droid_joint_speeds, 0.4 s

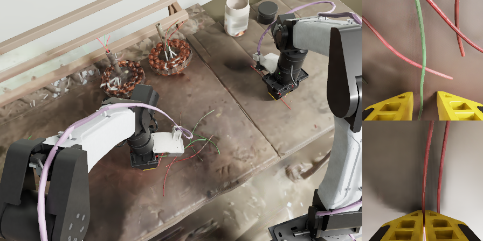R joints -12 118 79 -52 0 -26, 358 -328 13, -2 1 -100, 23 -97 -1, 1. L joints -30 115 72 -49 -1 68, 300 78 7, -1 2 -100, -99 15 2, 22. Camera 1 3 714, 47 -5 -88, -30 -95 -10

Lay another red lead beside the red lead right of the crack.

[0.00, -0.04, 0.04, -0.08, 0.00, 0.00, 0.85, -0.01, 0.01, 0.00, 0.00, -0.01, -0.02, 0.90]
